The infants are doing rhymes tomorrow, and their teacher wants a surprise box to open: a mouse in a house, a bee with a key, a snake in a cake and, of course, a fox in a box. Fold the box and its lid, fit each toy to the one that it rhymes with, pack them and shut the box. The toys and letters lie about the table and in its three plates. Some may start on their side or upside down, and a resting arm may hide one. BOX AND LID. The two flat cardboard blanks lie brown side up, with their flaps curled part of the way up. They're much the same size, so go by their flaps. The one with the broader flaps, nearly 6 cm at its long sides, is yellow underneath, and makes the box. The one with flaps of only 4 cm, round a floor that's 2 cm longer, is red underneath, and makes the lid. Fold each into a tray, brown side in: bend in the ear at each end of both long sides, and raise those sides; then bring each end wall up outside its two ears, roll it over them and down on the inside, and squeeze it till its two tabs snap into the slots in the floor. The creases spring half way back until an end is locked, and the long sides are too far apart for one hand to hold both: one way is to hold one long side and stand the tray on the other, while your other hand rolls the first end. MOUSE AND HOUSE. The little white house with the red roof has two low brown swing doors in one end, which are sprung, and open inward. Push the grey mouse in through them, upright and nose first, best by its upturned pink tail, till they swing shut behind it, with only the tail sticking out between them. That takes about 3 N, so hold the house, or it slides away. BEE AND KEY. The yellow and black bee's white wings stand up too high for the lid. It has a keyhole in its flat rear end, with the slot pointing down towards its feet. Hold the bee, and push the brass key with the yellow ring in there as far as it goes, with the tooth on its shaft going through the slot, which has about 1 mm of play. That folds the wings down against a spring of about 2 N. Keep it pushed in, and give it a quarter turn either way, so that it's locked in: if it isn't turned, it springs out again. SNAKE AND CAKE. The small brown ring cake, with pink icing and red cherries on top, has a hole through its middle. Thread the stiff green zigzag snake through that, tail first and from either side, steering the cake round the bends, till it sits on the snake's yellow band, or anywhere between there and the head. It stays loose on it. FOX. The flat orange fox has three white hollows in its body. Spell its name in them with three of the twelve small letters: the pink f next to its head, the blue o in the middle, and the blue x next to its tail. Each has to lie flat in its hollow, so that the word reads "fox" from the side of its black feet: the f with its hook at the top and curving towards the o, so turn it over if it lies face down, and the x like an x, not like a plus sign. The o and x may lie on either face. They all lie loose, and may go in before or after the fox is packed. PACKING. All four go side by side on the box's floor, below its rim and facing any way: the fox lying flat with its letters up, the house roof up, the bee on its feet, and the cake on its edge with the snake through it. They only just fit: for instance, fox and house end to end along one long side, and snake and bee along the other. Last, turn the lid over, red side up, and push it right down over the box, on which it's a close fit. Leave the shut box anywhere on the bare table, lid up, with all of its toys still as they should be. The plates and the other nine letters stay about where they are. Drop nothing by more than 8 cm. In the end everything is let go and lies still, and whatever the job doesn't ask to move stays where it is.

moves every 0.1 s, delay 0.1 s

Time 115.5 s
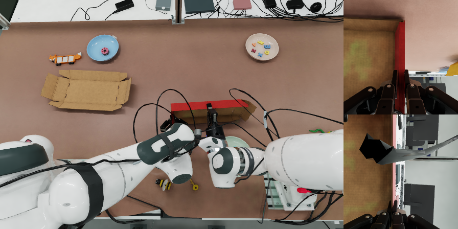C570 R540689334492517598499402517004e597571258 L496709326490557582401500488013e430582243

R494503487495496499496 L499504501499501500487
R494503487495496499496 L499504501
R494503487495496499496 L499504501
R494503487495496499496 L499504501
R494503487495496499496 L499504501
R494503487495496499496 L499504501
R494503487495496499496 L499504501
R494503487495496499496 L499504501
R494503487495496499496 L499504501
R494503487495496499496 L499504501
R494503487495496499496 L499504501
R494503487495496499496 L499504501
R494503487495496499496 L499504501
R494503487495496499496 L499504501
R494503487495496499496 L499504501
R494503487495496499496 L499504501
R494503487495496499496 L499504501
R494503487496496499496 L499504501
R494503487495496499531 L499504501
R494503487496496499531 L499504501
R494503487496496499530 L499504501
R496498491498497499517 L498504501
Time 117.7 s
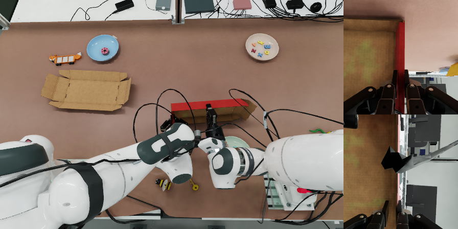C570 R539691332491520598499402520024e597570258 L497709326491557581401500488012e430582243

R500493497 L495504501
R502491500 L494504501
R502491500 L494504501
R502492500 L494504501
R501493501 L494504500
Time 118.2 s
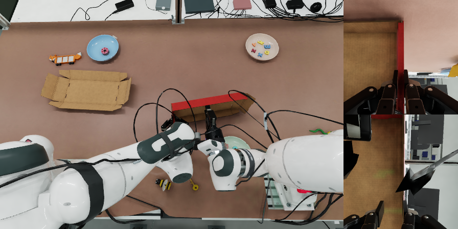C570 R538692331489522597497402522035e598570258 L498709327491558581401501489011e430582243

R501495501 L494504500
R500496501 L494504500
R500498502 L494504500
R500499502 L494504500
R500499502 L494504500
